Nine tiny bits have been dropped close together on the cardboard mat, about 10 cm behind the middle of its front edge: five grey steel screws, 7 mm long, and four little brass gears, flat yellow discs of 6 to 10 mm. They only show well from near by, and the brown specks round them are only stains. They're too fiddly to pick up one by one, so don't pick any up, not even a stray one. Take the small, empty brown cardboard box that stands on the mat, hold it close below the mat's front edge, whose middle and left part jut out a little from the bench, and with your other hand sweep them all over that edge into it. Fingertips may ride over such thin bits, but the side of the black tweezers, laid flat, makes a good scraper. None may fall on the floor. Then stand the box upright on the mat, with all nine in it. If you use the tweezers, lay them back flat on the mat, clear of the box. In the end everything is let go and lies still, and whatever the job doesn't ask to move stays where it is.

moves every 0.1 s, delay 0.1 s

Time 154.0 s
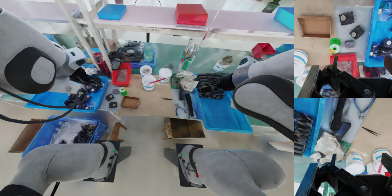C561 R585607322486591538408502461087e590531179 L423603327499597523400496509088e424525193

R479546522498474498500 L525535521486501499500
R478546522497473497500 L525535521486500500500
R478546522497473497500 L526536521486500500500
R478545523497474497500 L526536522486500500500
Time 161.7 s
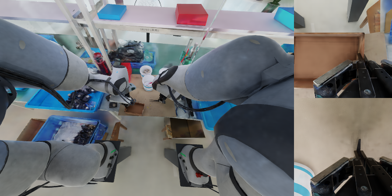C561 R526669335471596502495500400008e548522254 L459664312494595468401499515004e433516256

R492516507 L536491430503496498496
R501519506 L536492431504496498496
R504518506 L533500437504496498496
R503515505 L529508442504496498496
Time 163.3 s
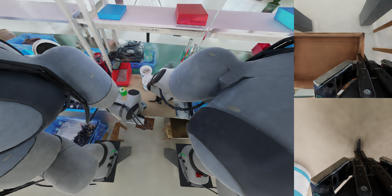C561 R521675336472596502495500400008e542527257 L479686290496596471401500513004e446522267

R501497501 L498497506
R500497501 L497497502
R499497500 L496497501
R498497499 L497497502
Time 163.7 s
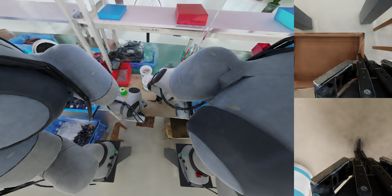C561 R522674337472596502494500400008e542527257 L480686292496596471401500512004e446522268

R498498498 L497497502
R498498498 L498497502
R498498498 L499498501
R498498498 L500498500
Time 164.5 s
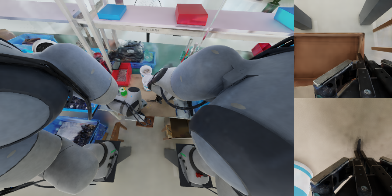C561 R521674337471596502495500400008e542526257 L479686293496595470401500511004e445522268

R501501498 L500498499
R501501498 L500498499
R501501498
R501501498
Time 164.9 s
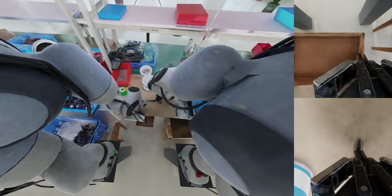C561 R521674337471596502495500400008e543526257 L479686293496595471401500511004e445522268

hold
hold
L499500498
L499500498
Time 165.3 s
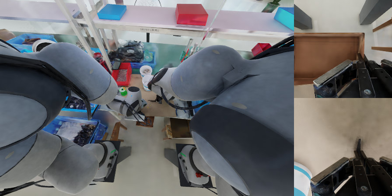C561 R521674336471596501495500400008e543526257 L479685293496595470401499511004e445522268

hold
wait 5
R500502497
R500505494
R499506491
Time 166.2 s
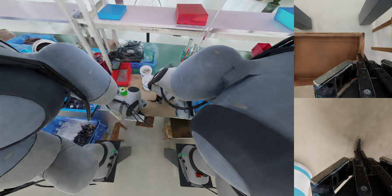C561 R521674336470596501495500400008e543526257 L479685293496595471401499511004e445522267

R500506489
R500504488
R500501487
R500500485
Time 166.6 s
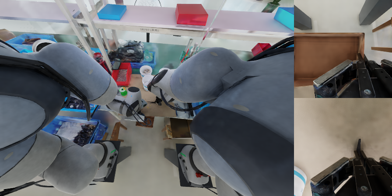C561 R520676333470595501495500400008e543526256 L479685293496595471401499511004e445522267

R500499483
R500499482
R499499482
R499499483
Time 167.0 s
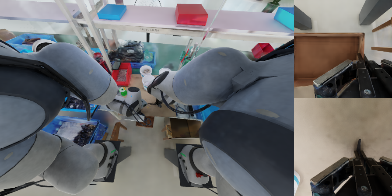C561 R520676328470595501495499400008e545524255 L479685293496595471401499511004e445522267

R499499484
R499499485
R499499485
R500499485
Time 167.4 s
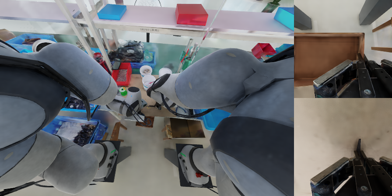C561 R519676323470595501495499400008e547523253 L479685293496595471401499511004e445522267

R500499484
R500499484
R499499484
R499499484
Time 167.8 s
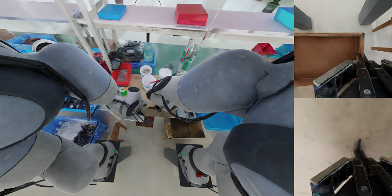C561 R519676318470595501495499400008e549521251 L479685293496595471401499511004e445522267

R499499484
R499499484
R499499484
R499499484
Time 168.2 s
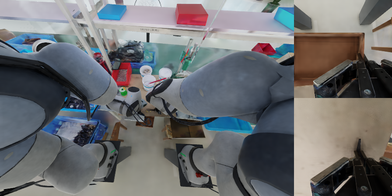C561 R518676313470595501495499400008e550520250 L479685293496596471401499511004e445522267

R499499484
R499499485
R499499485
R499499485
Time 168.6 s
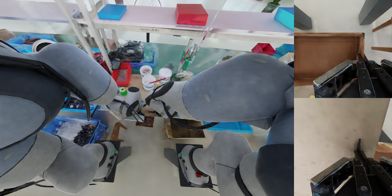C561 R518676309470595501495499400008e552519248 L479685293496596471401499511004e445522267

R499499484
R499499484
R499498484
R499499484
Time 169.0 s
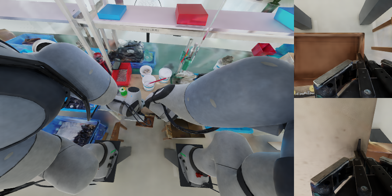C561 R517676305470595501495499400008e553519247 L479685293496596471401499511004e445522267

R499498484
R499499484
R499498484
R499498485
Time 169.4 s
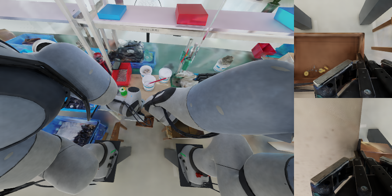C561 R517676300470595501495499400008e554518245 L479685293496596471401499511004e445522267

R499498485
R503494488
R506489490
R513481494
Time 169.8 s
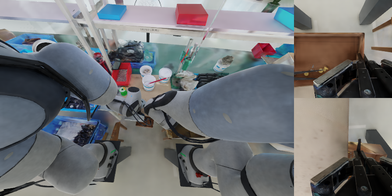C561 R518675295471596501495500400008e558517244 L479685293496596471401499511004e445522267

R517473497
R513476498
R508481499500502503492
R503488499500501503492
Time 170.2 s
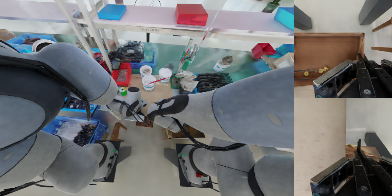C561 R521670294472596501496500400008e567515242 L479685293496596471401499511004e445522267

R502494502
R502498504
R501499504
R501500504
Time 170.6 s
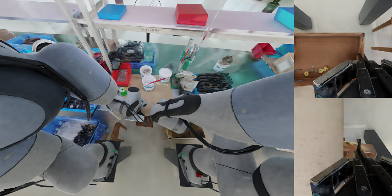C561 R522669293470595501497500400008e572514241 L479685293496596471401499511004e445522267

R501500503
R501500502
R501500502
hold
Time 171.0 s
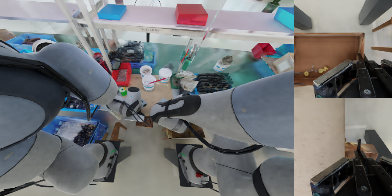C561 R522669294471596501496500400008e572514241 L479685293496596471401499511004e445522267

hold
hold
hold
R508500512500501500492 L499501489
R516500524500502500492 L498501478
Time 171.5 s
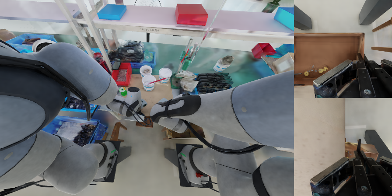C561 R522669294471596501496500400008e572514241 L479685293496596471401499511004e445522267

R524500538500503501492 L496500468
R528500548499504501492 L494499463
R529501553499503502492 L493485467
R530503556499502501492 L493471474
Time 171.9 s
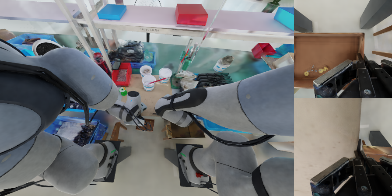C561 R529668303470595504491501400008e574514243 L479687284497595469400500510004e445521265

R531505556499501500492 L494454486
R532508557499501498492 L494441494
R532509557498501497492 L494432500
R532510557498501497492 L494429503
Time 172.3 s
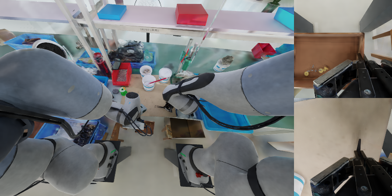C561 R540666320467594506485501401008e572515247 L479676280496595469400499509004e440516251

R530514554498500497492 L491443522
R529517552498500498492 L487459540
R519524537498499498492 L482478559
R509530525 L479491572
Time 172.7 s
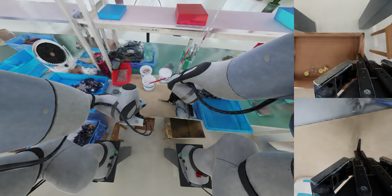C561 R550667333468595506482500402008e566518254 L477662287498596474400500509004e434513239

R500530514499497498492 L480499579496502501496
R495527508499497498492 L482504582495502501496
R493520507499497499492 L483508582495502501496
R493514507 L483509582495503501496
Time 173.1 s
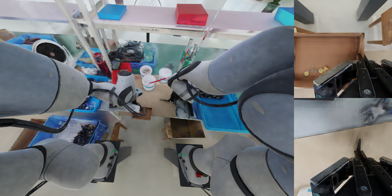C561 R551673335471595505483500402008e560521259 L473661308499597475400501509004e434515249

R494509508 L484516570495503502496
R494507508 L485523558495503502496
R494507507 L488526538496503502496
R493507506 L489526522496503502496
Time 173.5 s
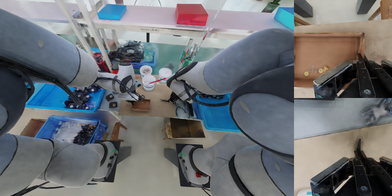C561 R551673335470595505483500401008e558522260 L471666325499596473400502508004e436519264

R495508506 L490522513497503502496
R497507504 L490517511499503502496
R499506503 L489510511500503502496
R500503501 L489505512500503502496
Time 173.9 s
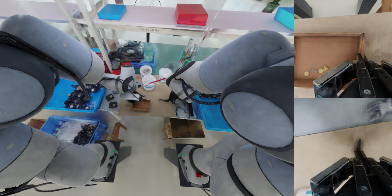C561 R550675337470595504485500401008e556523262 L471671325499595470400502508004e437522271

L489502512500503502496
R501498499 L489501512500503502496
R501498499 L489502511500503502496
R501498499 L488502510500503502496
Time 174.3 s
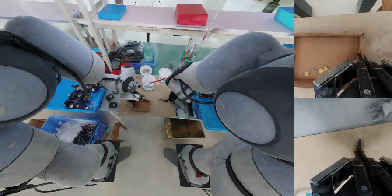C561 R550675337470595504485500401008e555524263 L471671326499596471400501509004e437522271

R501498499 L490502508
R501498499 L493502505
R500498499 L496501502
R500498499 L498500500
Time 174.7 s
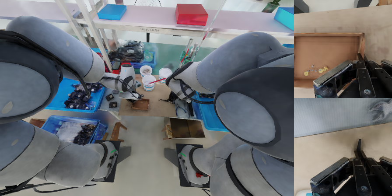C561 R550675337470595504485500401008e555524263 L469672328497596471401500511004e437523272

R500498498 L499499498
R500498498 L499499498
R500498498 L499500498
R500498498 L499500498
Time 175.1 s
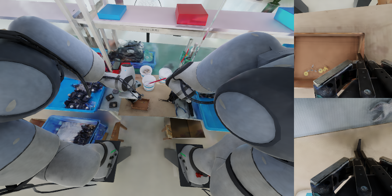C561 R550675337470595504485500401008e555524263 L469672329497596471401500511004e437523273

R500498498
R500498498
R500498498
R500498498
R500498498
R500498498501500501532 L500499498500500500532
R499498499501500500532 L500499498500500500532
R503485499501500500532 L501483503500500500531
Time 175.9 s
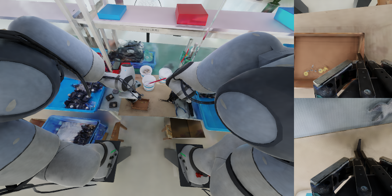C561 R550675337470595504485499401018e556523262 L468672328497595470401500511016e437523272

R507472500501500500521 L501467510501500500519
R513456499500500500509 L502446517501500500508
R515443497 L503429522
R511442495 L503428522
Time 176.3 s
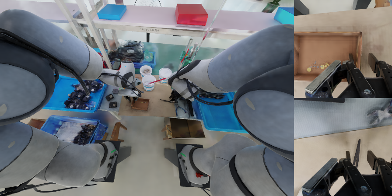C561 R555667337472596503486499401039e565519256 L468662331496595469401499511036e436521269

R506446493501502503500 L503433519
R499463493501502504500 L503457512
R496479494501502502500 L503478506
R498492497 L503494502
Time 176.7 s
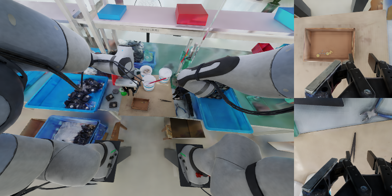C561 R557653336468594505485501401039e580515246 L469646336496595471401499511036e434518262

L503501500
R502503503499501497500 L503501500
R503502505499501497500 L503501500
R503502505499501497500 L503501500
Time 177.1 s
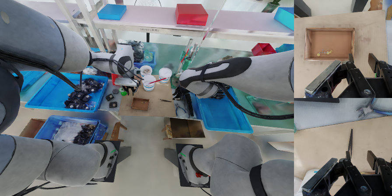C561 R556653335467594505485500401039e584514243 L469645336496595471401499511036e434517261

R502502505500501497500 L503501500
R502502505 L503501500
R501502505 L503501500
R501502504 L503501500
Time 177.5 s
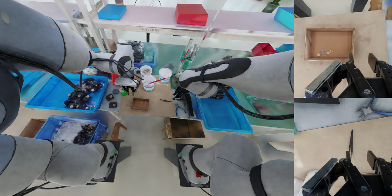C561 R557653335468595505484500401039e584514244 L469645336496595470401499511036e434517261

R501502503 L503501500
R501502502 L502501501
R501502501
hold
